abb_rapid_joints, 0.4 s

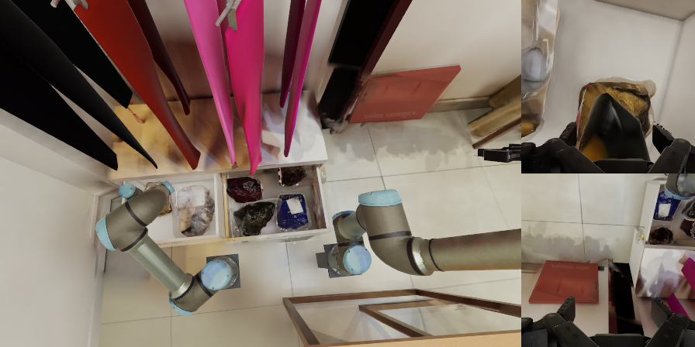R joints 1 -94 35 -33 -61 -91, 268 -577 1103, 48 0 -88, -4 100 -2, 88. L joints 123 -38 102 -154 -91 22, 434 741 218, 0 0 -100, -20 98 0, 87. Camera 41 109 1764, 32 -3 -95, -10 -100 0
T_ROB_R: MoveAbsJ [0.5,-93.9,35.3,-32.7,-61.1,-90.6], vmax, fine, tool0;
T_ROB_R: g_MoveTo 87.6;
T_ROB_L: MoveAbsJ [123.2,-37.7,101.5,-154.0,-90.9,22.3], vmax, fine, tool0;
T_ROB_L: g_MoveTo 87.5;

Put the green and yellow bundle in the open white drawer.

T_ROB_L: MoveAbsJ [123.1,-37.2,101.3,-154.5,-90.9,22.3], vmax, fine, tool0;
T_ROB_L: g_MoveTo 87.6;
